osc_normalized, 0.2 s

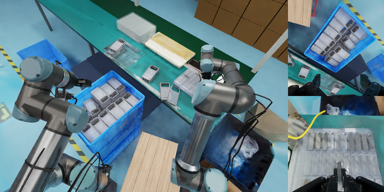R 673 -426 72, -24 -24 -94, -73 68 1, 12. L 373 356 420, 48 -2 -88, 2 100 -1, 88. Camera -82 48 1039, 55 0 -84, 3 -100 3

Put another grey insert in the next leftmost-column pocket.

[0.002, -0.001, -0.016, 0.000, 0.000, 0.000, 0.52, 0.000, 0.000, 0.000, 0.000, 0.000, 0.000, -1.00]
